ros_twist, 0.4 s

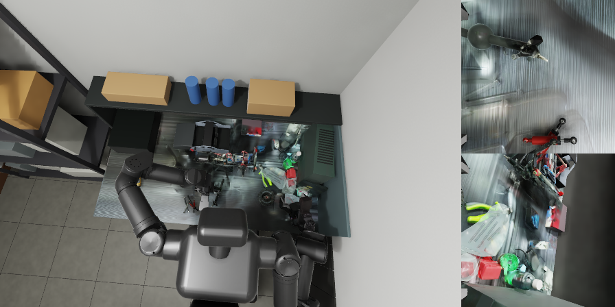R 257 -326 222, 79 23 -57, 26 -97 -3, 107. L 267 104 67, -1 -2 -100, -1 100 -2, 107. Camera 65 -19 1357, 32 1 -95, 8 -100 2

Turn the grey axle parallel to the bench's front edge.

right_twist: {linear: {x: 0.000, y: 0.000, z: 0.000}, angular: {x: 0.00, y: 0.00, z: 0.00}}
right_gripper: {position: 0.107}
left_twist: {linear: {x: -0.055, y: -0.094, z: -0.027}, angular: {x: 0.03, y: -0.03, z: -0.48}}
left_gripper: {position: 0.107}
